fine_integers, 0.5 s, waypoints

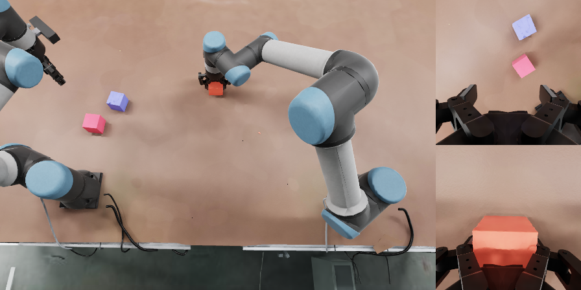R 454 15 25, 0 0 -100, 2 -100 0, 61. L 328 533 305, -3 4 -100, -65 -76 -1, 85. Camera -158 -18 1060, 32 2 -95, 2 -100 -1
45350,1530,2469,-31404,-287,49,6134,32824,53340,30544,-29201,10846,631,8497

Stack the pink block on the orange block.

45131,-352,8608,-31433,-289,-1,8469,32820,53342,30536,-29201,10846,634,8498
